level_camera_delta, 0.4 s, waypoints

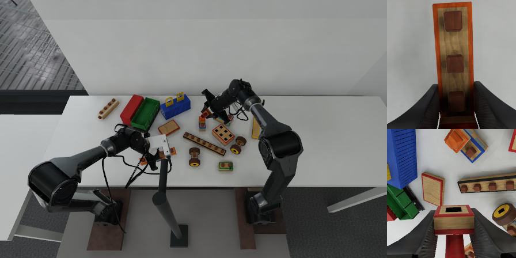R 61 708 540, -46 87 18, 60 46 -66, 31. L -155 804 382, 28 95 15, 30 6 -95, 31. Camera 889, 0 84 54, 100 0 0

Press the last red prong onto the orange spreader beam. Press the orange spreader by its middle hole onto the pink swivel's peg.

R453486452485508521469 L526465523520505489469
